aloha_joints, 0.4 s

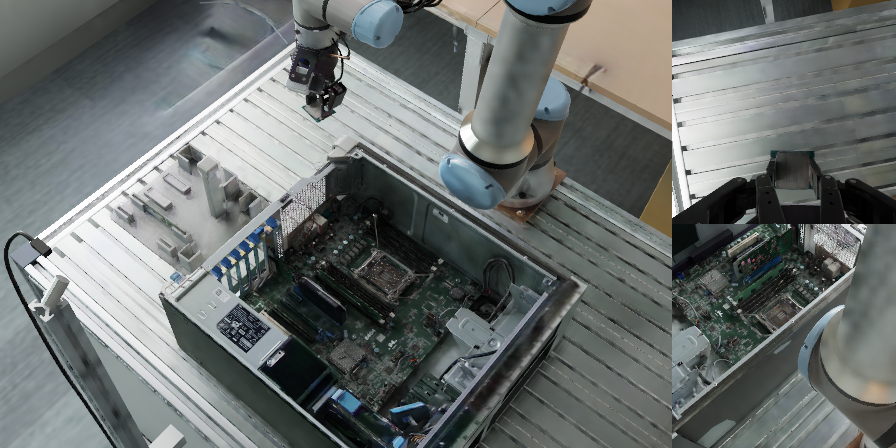R joints 2 -94 135 -131 -91 -76, 145 -359 68, 0 1 -100, 19 98 1, 38. Camera 923 356 1153, -44 -38 -81, -65 76 0
[0.037, -1.633, 2.355, -2.288, -1.588, -1.320, 0.46]

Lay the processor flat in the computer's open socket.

[0.110, -1.865, 2.282, -1.982, -1.587, -1.297, 0.00]
